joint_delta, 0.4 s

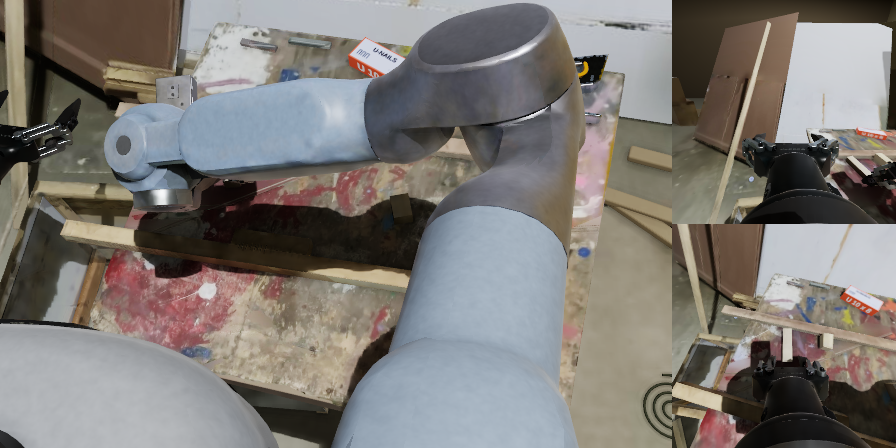R joints 14 80 -77 87 134 -2 67, 504 76 16, 44 3 -90, 9 -100 1, 53. L joints 75 -67 -38 -111 -21 22 7, 546 300 153, 95 -12 -28, -14 -99 -2, 103. Camera -6 -206 850, 46 13 -88, 7 -99 -12

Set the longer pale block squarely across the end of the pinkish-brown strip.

R499499503500499498501458
